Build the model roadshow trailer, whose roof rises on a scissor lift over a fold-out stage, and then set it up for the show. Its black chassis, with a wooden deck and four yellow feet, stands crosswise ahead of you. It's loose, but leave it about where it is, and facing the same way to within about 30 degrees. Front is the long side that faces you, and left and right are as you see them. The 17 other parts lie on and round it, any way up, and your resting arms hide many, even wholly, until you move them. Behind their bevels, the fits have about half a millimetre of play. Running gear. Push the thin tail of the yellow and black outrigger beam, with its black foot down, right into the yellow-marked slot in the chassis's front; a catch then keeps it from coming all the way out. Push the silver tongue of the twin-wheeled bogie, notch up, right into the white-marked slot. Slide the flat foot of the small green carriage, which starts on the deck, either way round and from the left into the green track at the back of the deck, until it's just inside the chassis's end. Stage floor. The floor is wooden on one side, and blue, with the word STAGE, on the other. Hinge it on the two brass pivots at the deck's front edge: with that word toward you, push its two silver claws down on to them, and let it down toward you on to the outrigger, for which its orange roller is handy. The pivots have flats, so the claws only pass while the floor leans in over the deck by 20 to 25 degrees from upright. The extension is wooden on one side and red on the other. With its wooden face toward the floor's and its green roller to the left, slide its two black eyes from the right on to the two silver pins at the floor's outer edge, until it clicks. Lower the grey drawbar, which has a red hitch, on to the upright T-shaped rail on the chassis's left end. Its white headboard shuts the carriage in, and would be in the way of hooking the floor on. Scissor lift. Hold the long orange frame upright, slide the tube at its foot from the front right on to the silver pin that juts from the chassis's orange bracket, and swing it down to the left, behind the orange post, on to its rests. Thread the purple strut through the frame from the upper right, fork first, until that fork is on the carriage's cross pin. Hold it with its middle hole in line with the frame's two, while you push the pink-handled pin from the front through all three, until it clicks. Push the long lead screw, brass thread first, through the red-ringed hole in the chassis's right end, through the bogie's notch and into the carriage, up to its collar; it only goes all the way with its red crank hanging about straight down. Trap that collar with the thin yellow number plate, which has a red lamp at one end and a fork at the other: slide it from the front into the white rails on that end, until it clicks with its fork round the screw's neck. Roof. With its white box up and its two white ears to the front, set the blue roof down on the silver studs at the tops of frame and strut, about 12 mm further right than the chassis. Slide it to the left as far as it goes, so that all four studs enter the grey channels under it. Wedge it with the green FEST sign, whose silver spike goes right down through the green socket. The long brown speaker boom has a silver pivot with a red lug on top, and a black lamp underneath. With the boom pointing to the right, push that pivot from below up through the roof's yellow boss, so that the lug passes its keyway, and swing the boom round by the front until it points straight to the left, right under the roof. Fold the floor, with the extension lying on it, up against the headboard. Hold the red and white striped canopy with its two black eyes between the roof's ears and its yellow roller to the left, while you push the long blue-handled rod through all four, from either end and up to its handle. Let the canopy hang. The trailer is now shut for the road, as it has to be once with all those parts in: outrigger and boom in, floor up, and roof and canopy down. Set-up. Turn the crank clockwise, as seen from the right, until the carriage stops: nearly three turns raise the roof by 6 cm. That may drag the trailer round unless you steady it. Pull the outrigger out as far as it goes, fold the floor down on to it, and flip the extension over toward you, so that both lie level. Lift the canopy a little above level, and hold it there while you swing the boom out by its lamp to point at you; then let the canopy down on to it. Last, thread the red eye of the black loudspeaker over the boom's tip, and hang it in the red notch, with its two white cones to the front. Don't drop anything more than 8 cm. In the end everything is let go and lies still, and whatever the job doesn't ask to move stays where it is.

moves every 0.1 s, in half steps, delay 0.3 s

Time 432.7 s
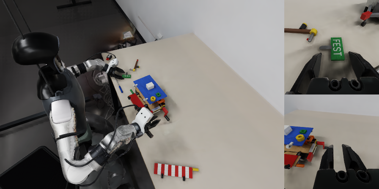C550 R521658348578529556559499419015e452645290 L474696453585553498496502400053e401665426

L504500495
L503498497
hold
L503498499500500500460
L502500501500500500460
L500500500500500500462
